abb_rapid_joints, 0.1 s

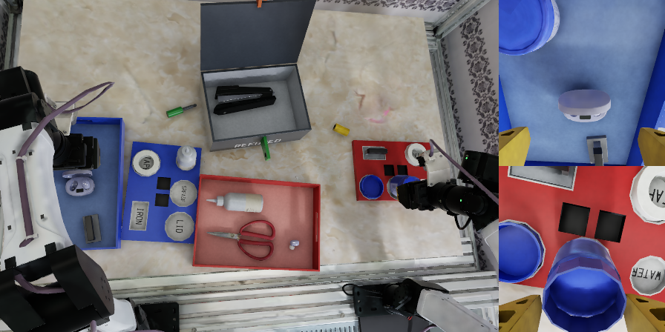R joints -14 74 46 -45 -5 -23, 258 -357 83, 31 -1 -95, 16 -98 6, 54. L joints 21 106 88 -71 0 17, 329 416 111, 0 1 -100, 3 -100 -1, 72. Camera 153 202 860, 20 -19 -96, -5 -98 19
T_ROB_R: MoveAbsJ [-14.0,73.5,45.9,-44.7,-4.6,-23.3], vmax, fine, tool0;
T_ROB_R: g_MoveTo 54.0;
T_ROB_L: MoveAbsJ [21.3,106.4,88.3,-71.4,0.3,17.0], vmax, fine, tool0;
T_ROB_L: g_MoveTo 71.7;

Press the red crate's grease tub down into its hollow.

T_ROB_R: MoveAbsJ [-13.8,75.1,44.9,-42.7,-4.5,-23.1], vmax, fine, tool0;
T_ROB_R: g_MoveTo 33.8;
